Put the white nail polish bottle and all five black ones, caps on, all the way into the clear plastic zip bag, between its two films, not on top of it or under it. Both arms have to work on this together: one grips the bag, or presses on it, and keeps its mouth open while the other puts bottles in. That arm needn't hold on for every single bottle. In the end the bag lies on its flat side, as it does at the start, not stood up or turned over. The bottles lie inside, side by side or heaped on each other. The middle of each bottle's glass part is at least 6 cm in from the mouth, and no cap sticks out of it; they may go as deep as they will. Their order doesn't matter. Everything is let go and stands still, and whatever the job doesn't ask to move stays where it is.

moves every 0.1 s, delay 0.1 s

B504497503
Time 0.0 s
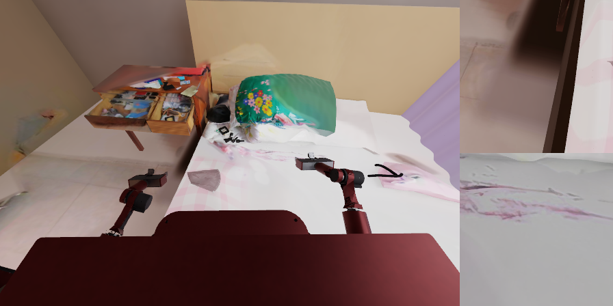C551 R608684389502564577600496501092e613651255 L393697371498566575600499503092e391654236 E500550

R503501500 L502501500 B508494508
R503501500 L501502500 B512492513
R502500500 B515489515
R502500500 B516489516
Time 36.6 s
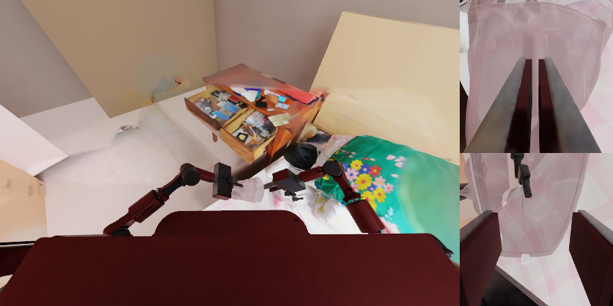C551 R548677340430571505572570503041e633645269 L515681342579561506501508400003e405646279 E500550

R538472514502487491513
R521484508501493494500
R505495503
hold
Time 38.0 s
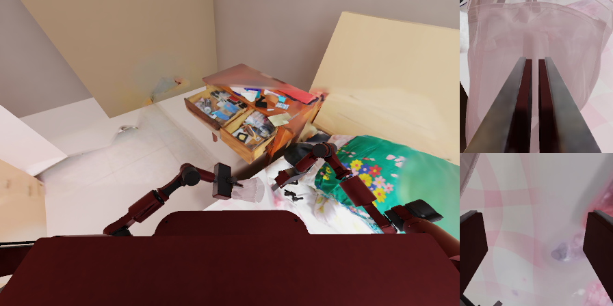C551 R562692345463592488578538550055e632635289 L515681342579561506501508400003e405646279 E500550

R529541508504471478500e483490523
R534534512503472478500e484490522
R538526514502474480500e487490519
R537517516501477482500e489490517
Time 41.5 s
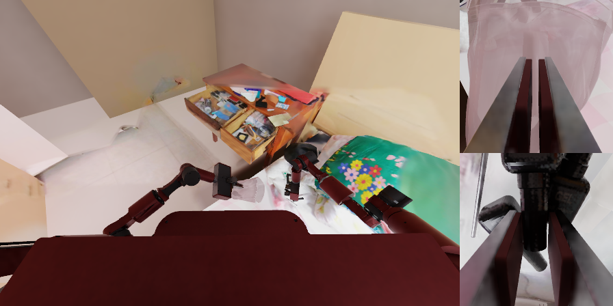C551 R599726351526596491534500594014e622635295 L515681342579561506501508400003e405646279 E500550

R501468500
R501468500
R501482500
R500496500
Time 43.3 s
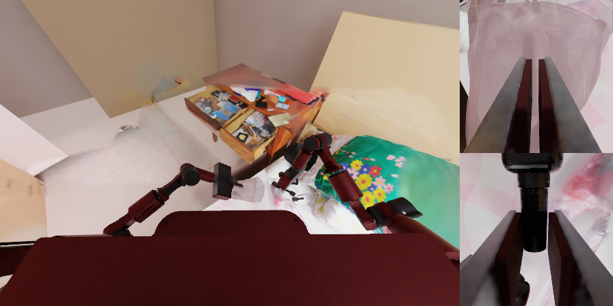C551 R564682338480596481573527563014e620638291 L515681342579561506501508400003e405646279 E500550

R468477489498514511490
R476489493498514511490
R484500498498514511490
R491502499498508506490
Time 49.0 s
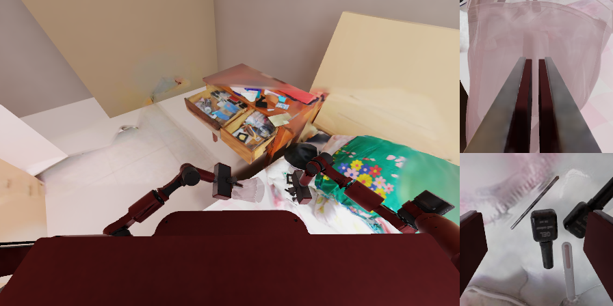C551 R595717345506600500497500600055e643631289 L515681342579561506501508400003e405647278 E500550

R516504503500494495500e504495504
R506501501e502498501
hold
hold
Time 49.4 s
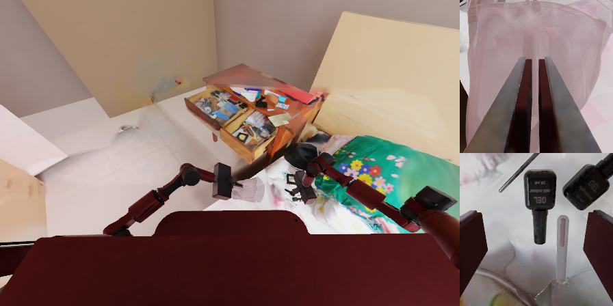C551 R602719346513599501489500599055e645629290 L515681342579561506501508400003e405647278 E500550

hold
hold
R505503501500500500491
R509506501500499500491
R510507501500499500487
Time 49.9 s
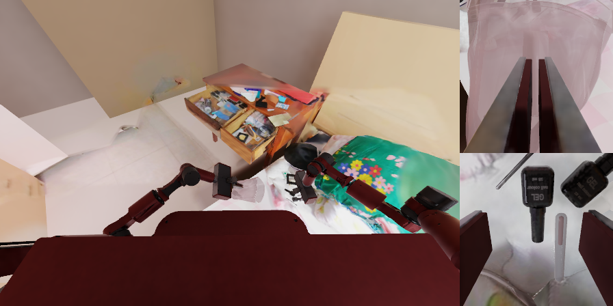C551 R603719347513599502488500599049e645630290 L515681342579561506501508400003e405647278 E500550

R511508502500500500489e494513486
R511508502500500500487e492516484
R510509499500500500489
R508509500500500500490
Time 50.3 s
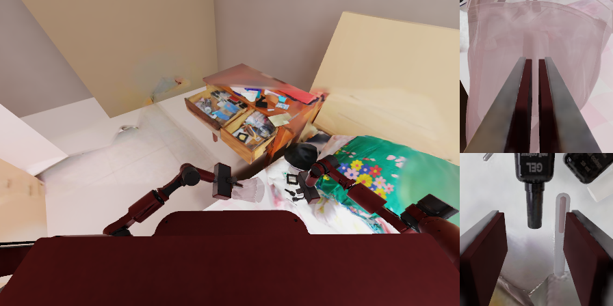C551 R608722348513599502487500599031e644633286 L515681342579561506501508400003e405647278 E500550

R507509501500500500493
R504511500e492508494
R501513500e489510493
R500514499
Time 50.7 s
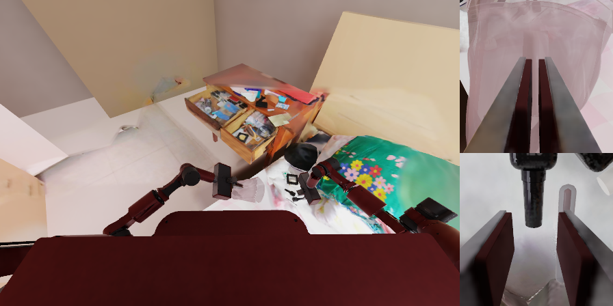C551 R610726348513599502487500599024e643634283 L515681342579561506501508400003e405646279 E500550

R499513499
R499512500
R500511500
R500505500500500500476
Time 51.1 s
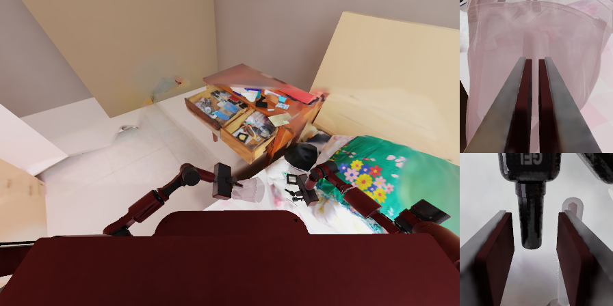C551 R610731349513599502487499599023e641636283 L515681342579561506501508400003e405647279 E500550

R500503500500500500478
R502504498499500499488e495504497
R500500500500500500500 B500500500
R500500500
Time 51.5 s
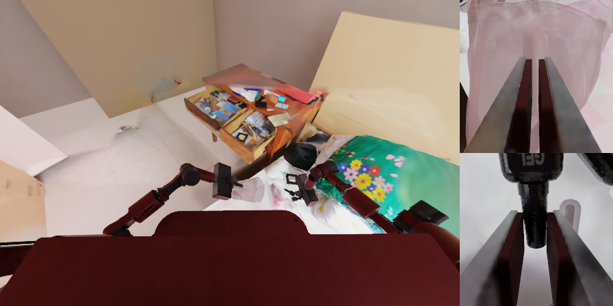C551 R609731349512599502487499599012e640637283 L515681342579561506501508400003e405647278 E500550

R501499499500500500514
hold
R500500500500500500490
R500500500500500500485
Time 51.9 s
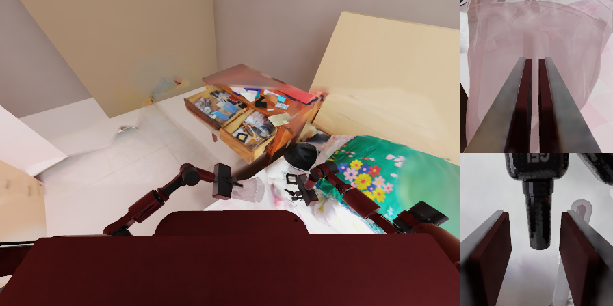C551 R609731349512599502487499599022e639637283 L515681342579561506501508400003e405647278 E500550

R500500500500500500495
hold
hold
R500501500500500500506
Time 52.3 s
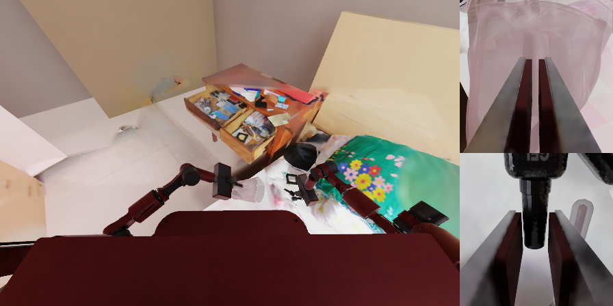C551 R609731349512599502487499599014e639637283 L515681342579561506501508400003e405647278 E500550

R499502500500500500506
R498503500
R499502500
R499502500
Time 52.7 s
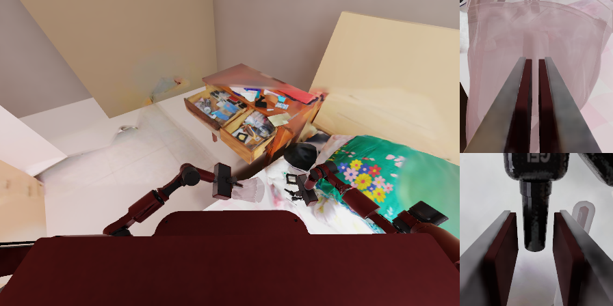C551 R609732349512599502487499599020e639637283 L515681342579561506501508400003e405647278 E500550

R499503500
R499502499
R499501500
hold
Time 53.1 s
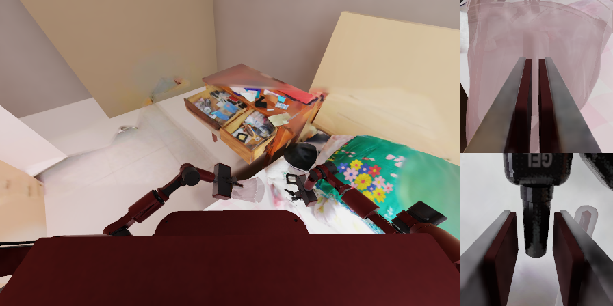C551 R609733349512599502487499599020e639638283 L515681342579561506501508400003e405647278 E500550

hold
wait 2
R500500500500500500481
R500500499500500500481
R500500500500500500487
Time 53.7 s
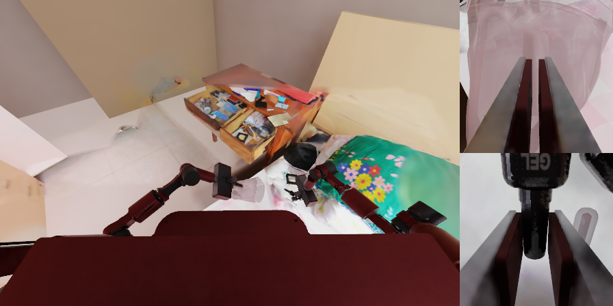C551 R609733349512599502487499599014e639638283 L515681342579561506501508400003e405647278 E500550

R500500500500500500487
R500500500500500500487
R500487500
R500473500
R501468500
R500468500
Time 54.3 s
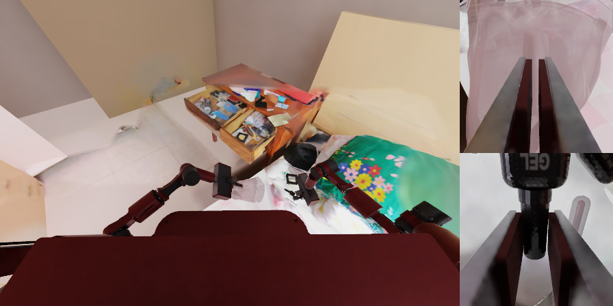C551 R609726348513599502486500599014e641637283 L515681342579561506501508400003e405647278 E500550

R500482500
R501497501
hold
hold
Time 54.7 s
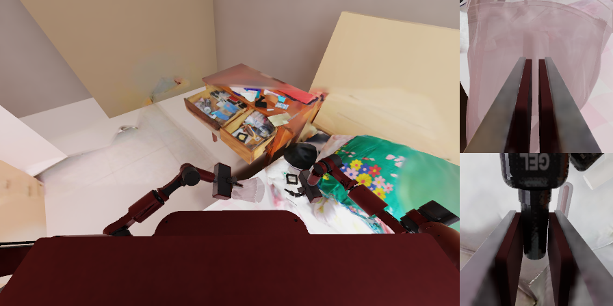C551 R609719349513599503487499599014e643635283 L515681342579561506501508400003e405647278 E500550

hold
R484487496498507503490
R470475492495514506490
R466472492495515508490
R466472493495515508490
R465471492495515508490
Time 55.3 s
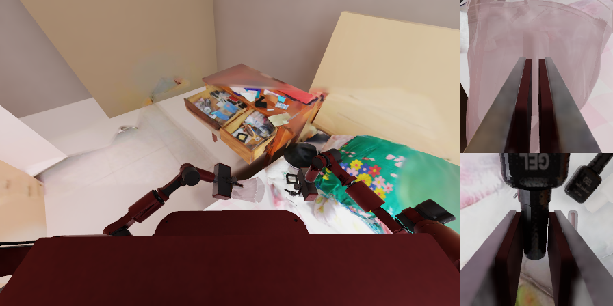C551 R598710345504600494507506600014e640635286 L515681342579561506501508400003e405647278 E500550

R465471492495515507490
R465471492495515507490
R465471493496515508490
R466471493495515508490
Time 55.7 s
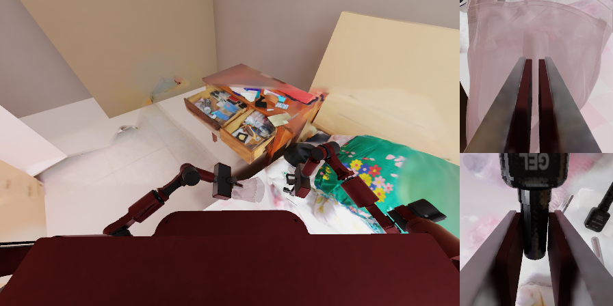C551 R583697342491599487529515594014e634636288 L515681342579561506501508400003e405647278 E500550

R466472492495515508490
R464471492495516508490
R466472492495515507490
R466472492495515508490
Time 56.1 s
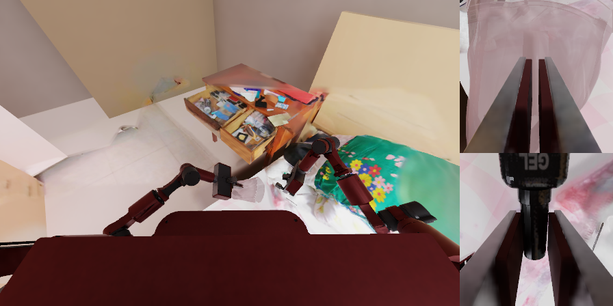C551 R568684339476596484549526583014e627638289 L515681342579561506501508400003e405647278 E500550

R465471492495515508490
R469477493495515508490
R472483495496515508490
R479494497495515508490
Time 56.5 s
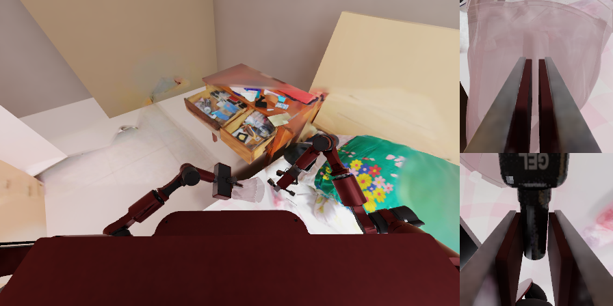C551 R554673335461591484563539567014e620641287 L515681342579561506501508400003e405647278 E500550

R486503499495515508490
R490508500495515507490
R490509500495515507490
R490510501495516508490
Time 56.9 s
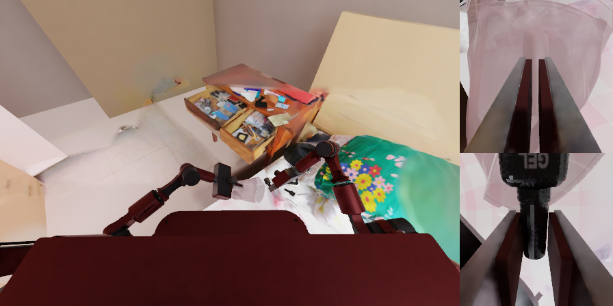C551 R548674335448585488572551548014e617645280 L515681342579561506501508400003e405647278 E500550

R491510501495516508490
R491510501495515507490
R491510501495515507490
R491510501495516508490
